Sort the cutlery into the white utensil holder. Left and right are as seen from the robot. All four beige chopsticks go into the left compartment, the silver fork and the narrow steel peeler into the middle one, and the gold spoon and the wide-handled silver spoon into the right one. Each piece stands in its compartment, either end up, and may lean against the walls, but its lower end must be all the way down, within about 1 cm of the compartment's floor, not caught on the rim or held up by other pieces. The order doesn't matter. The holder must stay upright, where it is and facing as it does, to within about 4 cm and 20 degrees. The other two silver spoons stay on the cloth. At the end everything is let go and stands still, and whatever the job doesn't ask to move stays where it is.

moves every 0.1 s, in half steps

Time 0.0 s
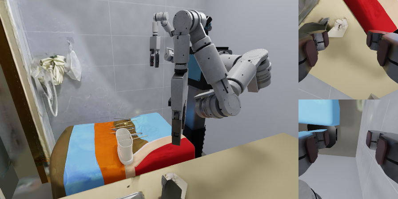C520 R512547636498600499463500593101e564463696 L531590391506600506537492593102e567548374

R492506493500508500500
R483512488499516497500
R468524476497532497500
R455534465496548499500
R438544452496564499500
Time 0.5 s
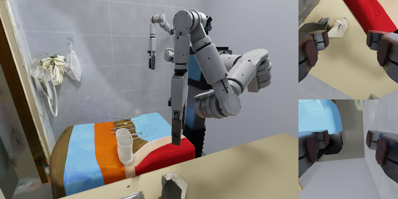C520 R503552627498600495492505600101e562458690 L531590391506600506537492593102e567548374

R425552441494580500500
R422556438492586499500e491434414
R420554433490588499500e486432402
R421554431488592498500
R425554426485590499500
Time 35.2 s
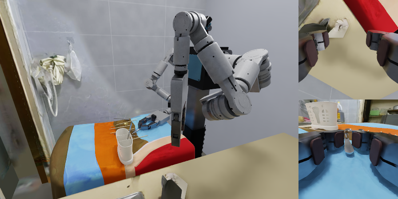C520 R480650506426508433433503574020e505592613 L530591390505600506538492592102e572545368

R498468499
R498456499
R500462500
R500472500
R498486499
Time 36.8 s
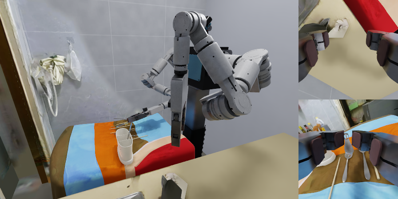C520 R460629494414516451462544581020e500585604 L530591390505600506538492592102e572545368

R417440423463532450500e508484454
R418434428463532449500
R432420424461528442500
R444410425459528436500
R471396428455526429500
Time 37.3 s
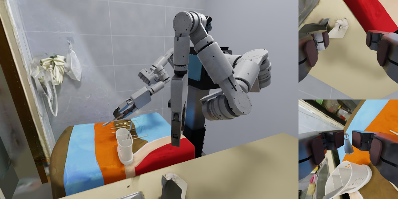C520 R441611473419547464517576562020e500575588 L530591390505600506538492592102e572545368

R497392431454524422500
R513386441452522419500
R525386447453518417500
R529406455461518414500
R531426462466516411500e472400473
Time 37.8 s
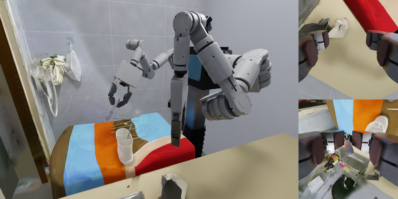C520 R445584458463578450581553523020e499555571 L530591390505600506538492592102e572545368

R538478465477516411500e470404489
R540530472491516412500
R541550481498514434500
R532558493503510456500
R520548499503508474500
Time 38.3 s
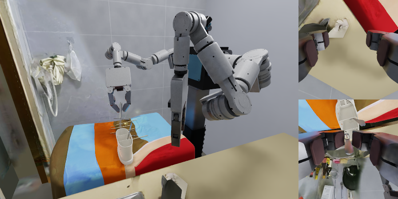C520 R456592452513581443599488507020e494535568 L530591390505600506538492592102e572545368

R512528502504506484500e487482512
R506514502501502492500e490486511
R496504505
hold
hold
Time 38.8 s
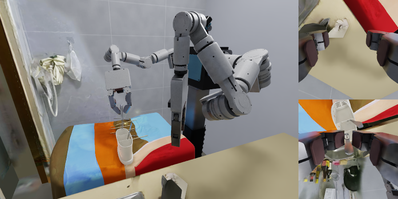C520 R457594452517581444598483505020e493533570 L530591390505600506538492592102e572545368

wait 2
R498512499
R497524497
R495546496
R493562495
R494566492
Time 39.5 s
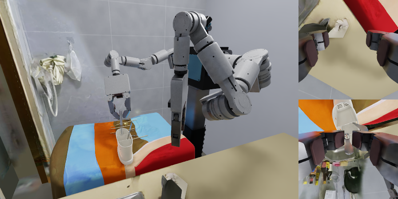C520 R455604450517580443598483505020e493535570 L530591390505600506538492592102e572545368

R497564486
R498554487
R500546487e498478499
R499536491e496472501
R499528497
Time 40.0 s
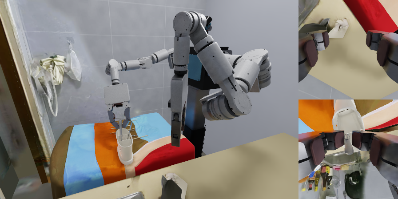C520 R454617447517580443598483505020e493533569 L530591390505600506538492592102e572545368

R498514499
R502502501
hold
hold
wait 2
R500502500502500501514
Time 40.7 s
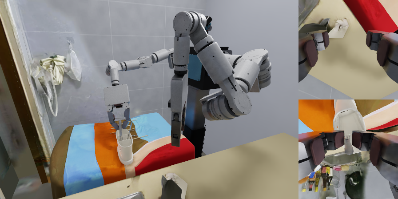C520 R454618447517581443598483505025e493532569 L530591390505600506538492592102e572545368

R500504500502500501514
R501492503500500500509
R499486508500500500507e497524508
R498494506e498520506
R497502501
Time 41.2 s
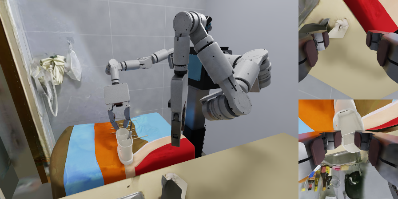C520 R455617448517581443598483505039e493533570 L530591390505600506538492592102e572545368

hold
hold
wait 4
R497492508
R496484518
R496466530501498503540
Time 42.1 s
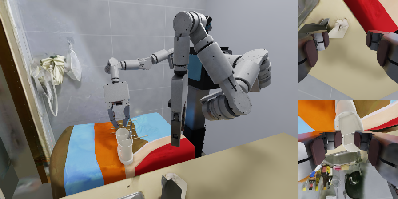C520 R454613450517581444598483505052e492535571 L530591390505600506538492592102e572545368

R496448541503496503540
R493428555513490517534
R491414567523486532523
R486450569535484555507
R482492574547480576500e512494490
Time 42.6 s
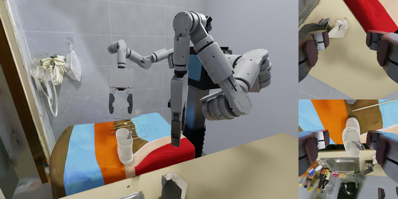C520 R452599468494593465598512515101e492535572 L530591390505600506538492592102e572545368

R484528569548474581500e512516496
R476556572547472583500
R479574575544468578500
R480584580545466571500
R485586588545464565500
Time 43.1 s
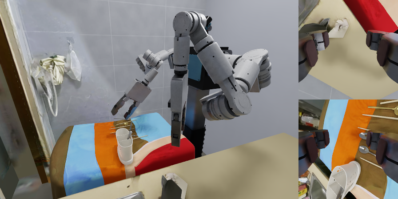C520 R446616489434574492559558555101e494547575 L530591390505600506538492592102e572545368

R489584596545462563500
R504572601548458562500
R521564607551454559500
R535552610552452557500
R543540611551450554500e502568554
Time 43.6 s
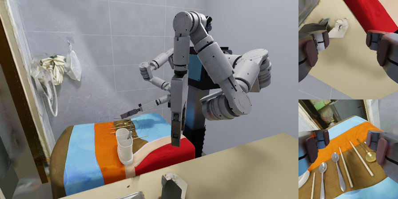C520 R448631518406531482496540592101e494563585 L530591390505600506538492592102e572545368

R546540608547452547500e502574566
R546548610543458541500
R539546586531468532500
R532544565523476525500e519560554
R519536536512486515500e515546548
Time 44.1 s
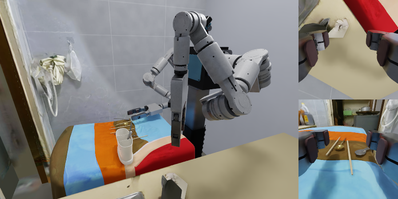C520 R458642540409509459459504591101e496579598 L530591390505600506538492592102e572545368

R506536519505496504500
R502516505
hold
hold
hold
R498502499500500500460
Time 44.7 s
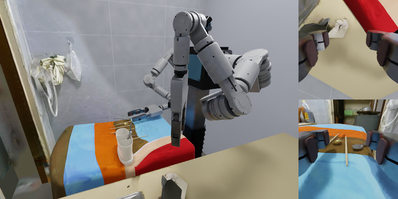C520 R459645541410509458458502591084e498582601 L530591390505600506538492592102e572545368

R500504500500500500460
R503510499500500500475
R503516497498500499480
R503518499498500499506e506518524
R500518500e505518527
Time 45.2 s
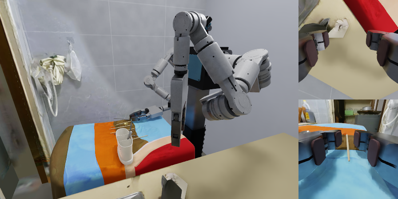C520 R459648541410508458458503591040e499584603 L530591390505600506538492592102e572545368

R498518506
R499516502
R500514500
R500510500
R500504500
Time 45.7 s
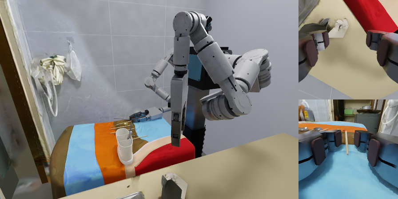C520 R459651541410509458458503591041e501587605 L530591390505600506538492592102e572545368

Re500504511
Re500504511
R499502504
hold
hold
R500500500500500500476
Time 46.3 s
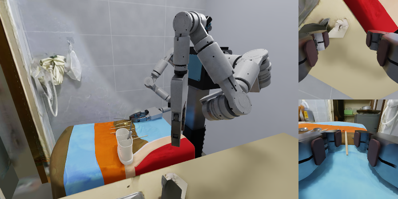C520 R459651541410508458458503591031e501587606 L530591390505600506538492592102e572545368

R500500500500500500476
hold
hold
hold
hold
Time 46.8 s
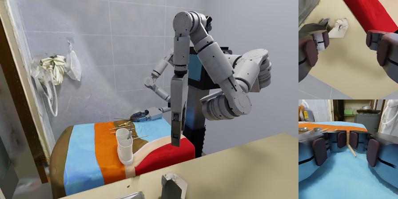C520 R459651541410508458458503591016e501587606 L530591390505600506538492592102e572545368

hold
hold
hold
hold
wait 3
R500492500
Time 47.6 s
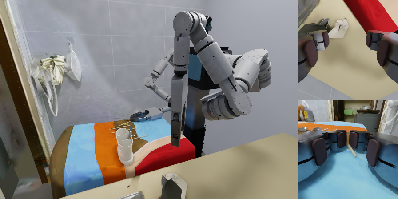C520 R459651541410508458458503591016e501587606 L530591390505600506538492592102e572545368

R500482500
R500468500
R498456499
R498464499
R499472497e488490510
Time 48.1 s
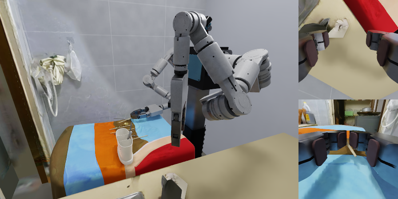C520 R459643541410508458458503591016e497583605 L530591390505600506538492592102e572545368

R501486498e493498513
hold
hold
hold
R494492492495504496500
R490486481489508494500
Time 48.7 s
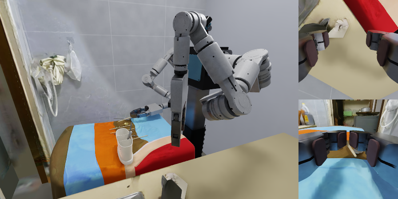C520 R458641540409509459460506591016e497582606 L530591390505600506538492592102e572545368

R479476457478512490500
R474468437471516485500
R465458415463522478500
R459454396454524473500e511496470
R452452391453524470500e514498473
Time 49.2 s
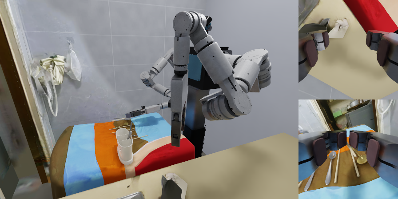C520 R450632518405516472481542589016e498579598 L530591390505600506538492592102e572545368

R449454394453524466500
R451444395448528460500
R452434398445532457500
R466422399445534451500e525472430
R479416399445532446500e528464423
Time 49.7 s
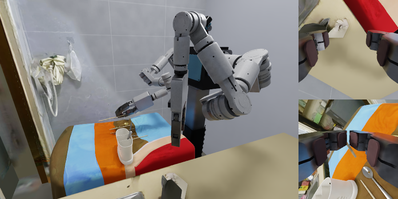C520 R439615490412544484529578556016e502572582 L530591390505600506538492592102e572545368

R501416403449528446500
R517410404456522446500
R535408408463514449500
R546406414468510452500
R554406420473506456500
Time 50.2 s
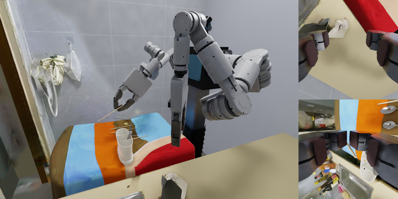C520 R446591466439575475572566521016e507553563 L530591390505600506538492592102e572545368

R561408424475502457500e480380472
R567412426475500453500
R572418430476500449500
R574470429474502436500e485426501
R571516428472502424500
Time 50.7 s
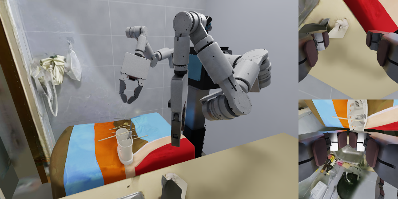C520 R467576444484587454597523510016e503528559 L530591390505600506538492592102e572545368

R547552457481504440500
R523572483491504461500
R517558493496502475500e481516519
R509536499498502487500e481506519
R499518504
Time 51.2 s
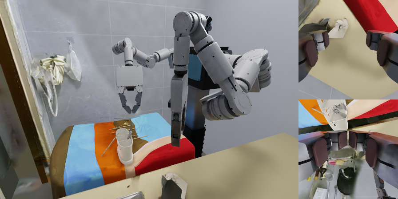C520 R473588440508585448600495507016e500531563 L530591390505600506538492592102e572545368

R499506502
hold
hold
hold
R499502510501498503540 L490500505500496500500
R494506521505496504540 L478498509499494502500
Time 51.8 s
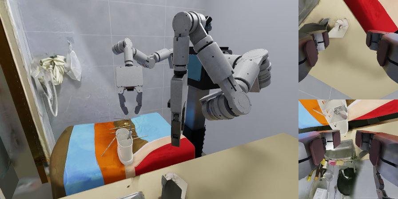C520 R472589442508585449600496508050e499531564 L529591391505600506536492593102e571545369

R486512544512494513540 L456498522501490503500
R480516561516490521540 L438498531501484504500e478476513
R471526581521484531525e475504529 L415496542500480506500e468474525
R466534600528480540509e470504536 L400496547500476506500
R460540611536476549500 L393496555502474507500
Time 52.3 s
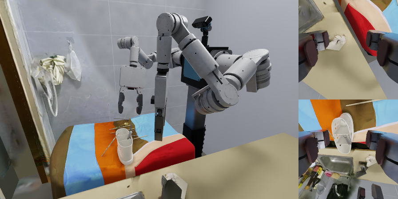C520 R467597463489594468595519523100e495533569 L507591401499600507518493598102e562540377

R463542608537474551500 L390494558499474508500
R467548605541474553500 L392494559497474508500e443484575
R467556605542476555500 L391494561499476508500e445486582
R466558600543478552500 L390496565499476510500
R465562598544482550500e507516498 L391494561498474512500
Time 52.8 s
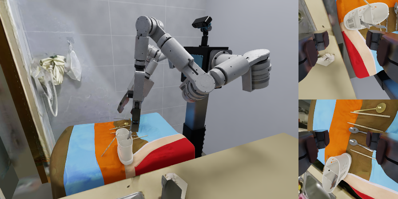C520 R456611492447585497570546555101e495539571 L477590417488599505493495600102e549534395

R464562595544484548500e516522491 L392498559500472513500
R461560597545486546500 L391504556500472511500
R469562597548488543500 L398532553497474508500e470488585
R471564598551488542500 L408556550496474505500e472492590
R476562602552486540500 L431576543494480500500
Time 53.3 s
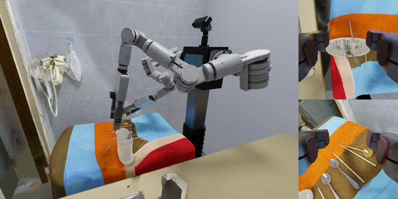C520 R446627520416550520542538582101e502552569 L449598430480598498467495594102e541530414

R479560605554486539500e555634524 L454586528491484497500
R481560606554486534500e546628542 L472582513494490498500
R486562605551484529500 L484576503
R483550588541484523500 L487572493
R486544569530484517500 L489570494
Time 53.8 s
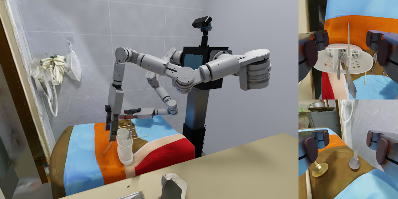C520 R440641545403513521522507597101e511578578 L441618432481598494461498592102e540533423

R492536540516490510500e514554550 L492552497
R499530515506496502500e519544536 L496534499
R503522510 L499516497
R501506504 L502504501
hold
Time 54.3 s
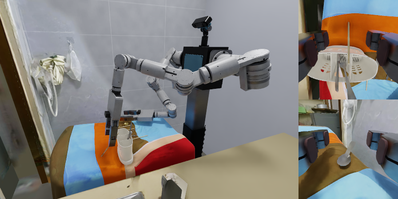C520 R439645549402510518518503598101e513585584 L440625432481598494461498592102e540536423

hold
hold
L498510499498500499473
L497518501498500499473
L497528501500502500484
L497536501500502500487
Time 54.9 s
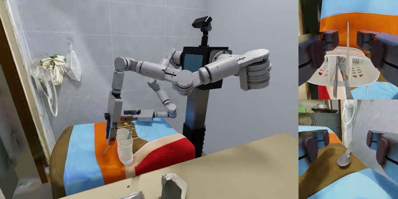C520 R439645549402510518518503598101e513585584 L440629432481598493462499593057e540537424

L497536501500502500490
L497532501500502500490
L500524500500500500496
L500520500e500498494
L500512500500500500479e499492496
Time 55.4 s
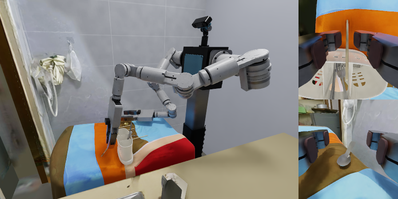C520 R439645549402510518519503598101e513585584 L439636433481598493463499593041e541540424

L499502496498500499477
hold
hold
hold
hold
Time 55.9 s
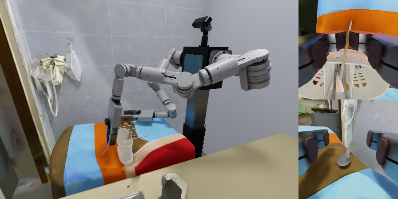C520 R439645549402510518519503598101e513585584 L439636432481598493462500593016e540539424

hold
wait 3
L500492500
L500484500
L500470500
L500460500
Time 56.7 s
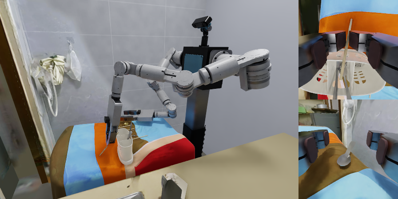C520 R439645549402510518518503598101e513585584 L439632431481598492462500593016e540537424

L498466499
L498476499
L499488502
hold
hold
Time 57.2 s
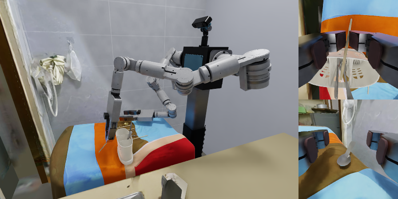C520 R439645549402510518518503598101e513585584 L439627431480598492463500593016e540534424

hold
L503490497506494500500
L508478494513488498500
L519452488526472499500
L531432484537458498500
L546414472540446495500
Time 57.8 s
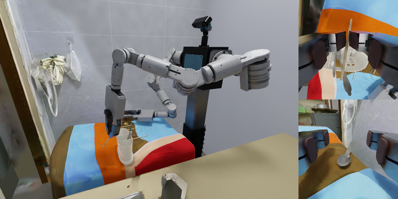C520 R439645549402510518518503598101e513585584 L444618431482598508445484582016e542534414

L560400464542436490500
L566398471545430486500
L571402481545426480500
L569436485539438476500
L564466489532450475500
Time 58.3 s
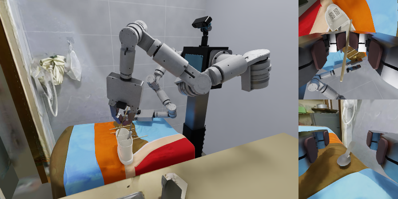C520 R439645549402510518518503598101e513585584 L464593424485591538404478516016e548535397

L544486495520468480500
L526496499512484485500
L513498500505492491500
hold
hold
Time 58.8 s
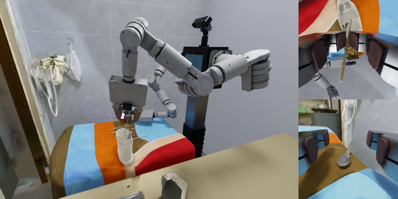C520 R439645549402510518518503598101e513585584 L469592423489589543401486503016e549536395

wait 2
L499512502
L499522502
L499542502
L497558503
L495566502
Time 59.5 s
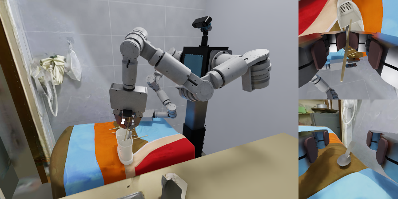C520 R439645549402510518518503598101e513585584 L469602424489589544401487503016e550542396

L491568501
L490566503
L492562504
L495554502
L495548502
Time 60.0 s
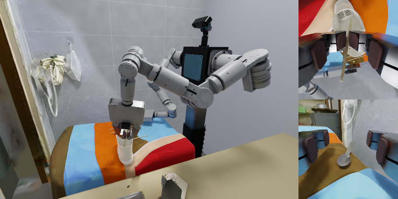C520 R439645549402510518518503598101e513585584 L466618425489589544401486502016e552549396

L496536501
L497526501
L497514501
L500504500
hold
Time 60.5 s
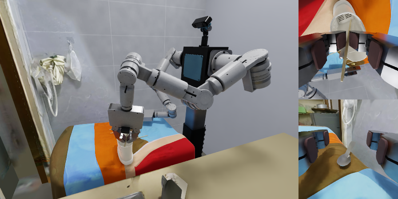C520 R439645549402510518518503598101e513585584 L465622425489589544401487502016e552551397

hold
L500500500499500502513
L500502500499500502513
L501496496
L502486494
